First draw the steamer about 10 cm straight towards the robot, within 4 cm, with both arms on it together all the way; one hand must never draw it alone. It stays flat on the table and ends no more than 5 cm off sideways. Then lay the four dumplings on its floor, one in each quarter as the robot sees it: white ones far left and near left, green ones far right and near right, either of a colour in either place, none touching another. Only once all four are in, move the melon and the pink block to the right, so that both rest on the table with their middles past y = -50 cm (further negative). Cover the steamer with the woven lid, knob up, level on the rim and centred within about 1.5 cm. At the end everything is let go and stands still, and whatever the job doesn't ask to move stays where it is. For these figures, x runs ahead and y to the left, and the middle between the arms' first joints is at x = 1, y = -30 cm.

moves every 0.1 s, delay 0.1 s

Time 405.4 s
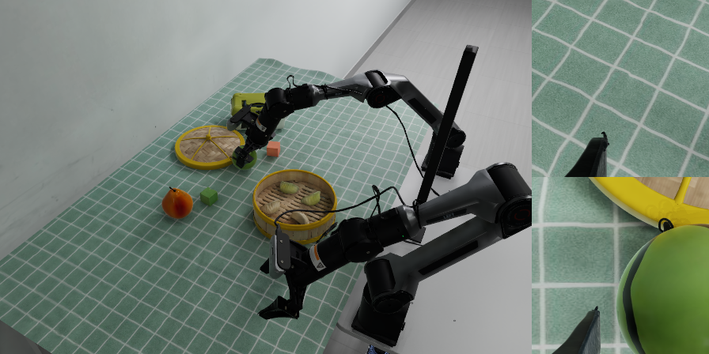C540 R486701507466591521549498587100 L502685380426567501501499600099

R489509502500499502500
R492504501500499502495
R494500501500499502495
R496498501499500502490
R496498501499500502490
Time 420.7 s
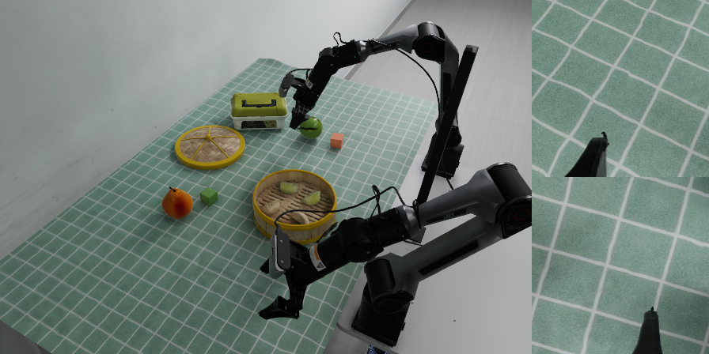C540 R514687533459591509521500598049 L502685380426567501501499600099

R415485495504495520495
R415485494504495520495
R421484493504496519500
R428484494503496517500
R443485494503497514500
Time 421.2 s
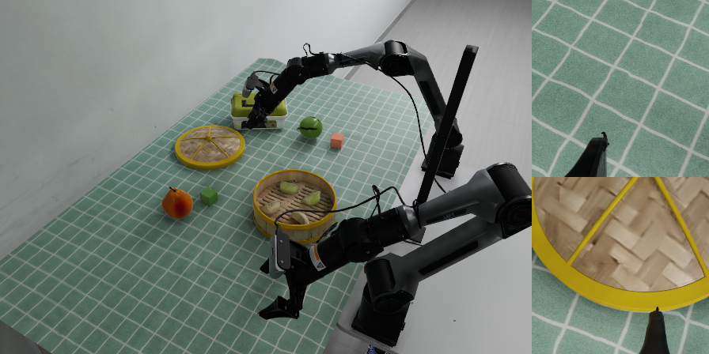C540 R481686530438578509515501599044 L502685380426567501501499600099

R455486496502497512500
R473487497502498508500
R486487498502499505500
R493487498501499504500
R496488498501499503500
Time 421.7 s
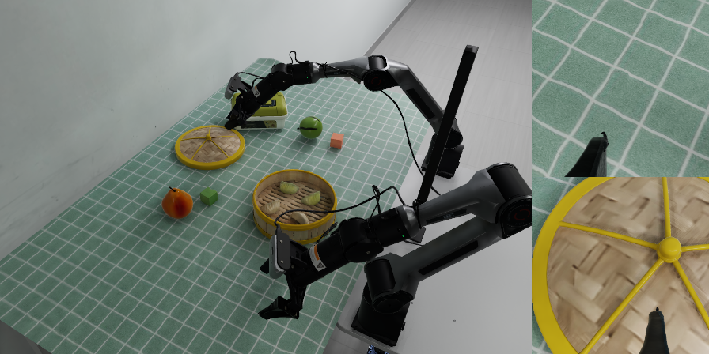C540 R470686530432573509513500599044 L502685380426567501501499600099

R496488499501499503500
R496488499501499503500
R497490499
R498493499
R499495499
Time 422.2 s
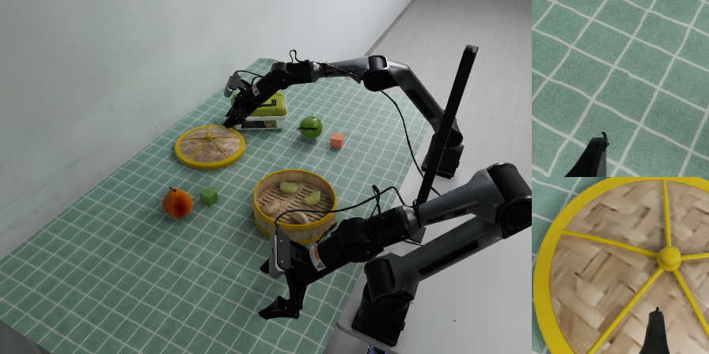C540 R470684530431572509513500599044 L502685380426567501501499600099

R499495499
R499496500
R500497500
R500497500
hold
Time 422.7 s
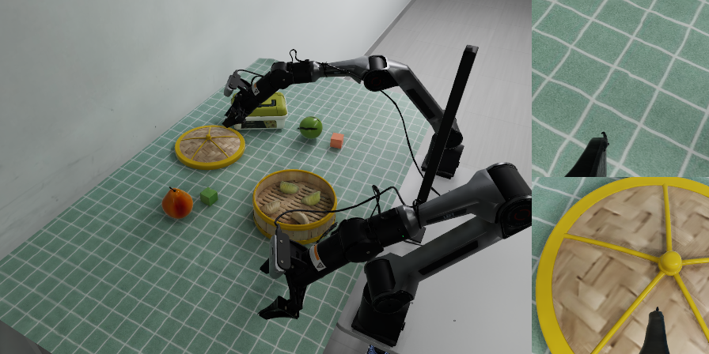C540 R469683529431571509512500599044 L502685380426567501501499600099

hold
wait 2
R493507500500500503495
R486513501501500506495
R476523502501500510495
R471534502501500511500
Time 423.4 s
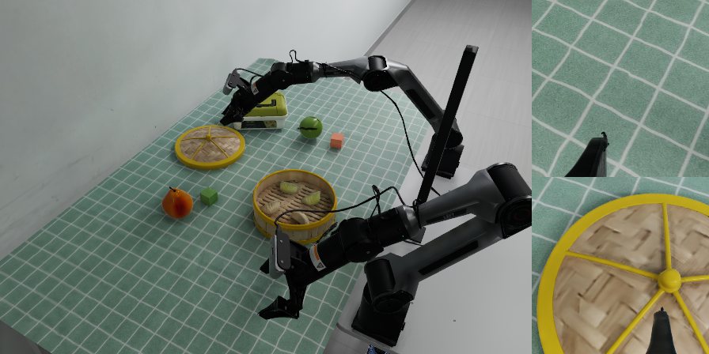C540 R466683530426567509512500599039 L502685380426567501501499600099

R471538502501500509500
R473534502501500508500
R478526502501500505500
R482522501
R487518501
